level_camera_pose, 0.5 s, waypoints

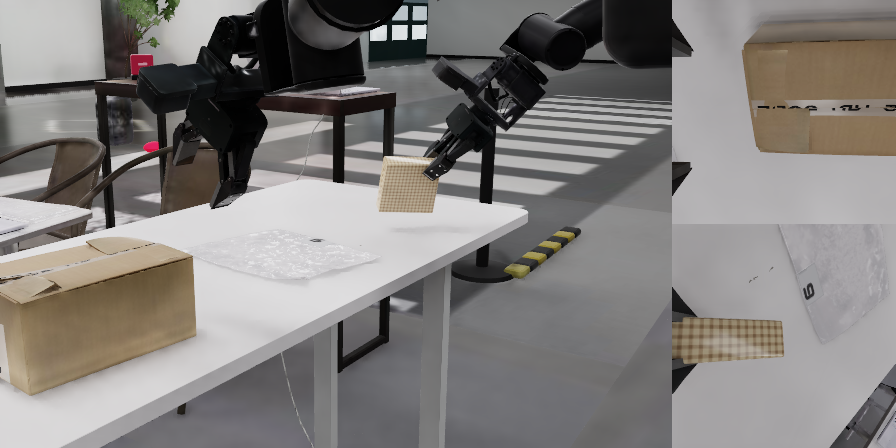R 173 250 1399, -65 75 13, -15 -30 94, 24. L -166 188 944, -39 85 35, -63 -53 57, 75. Camera 373, 0 25 97, 100 0 0
R543563600435575513485470594024 L459547486461585535437447557075

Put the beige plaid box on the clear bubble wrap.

R509565575418551527475426563017 L459547486461585536437447557075
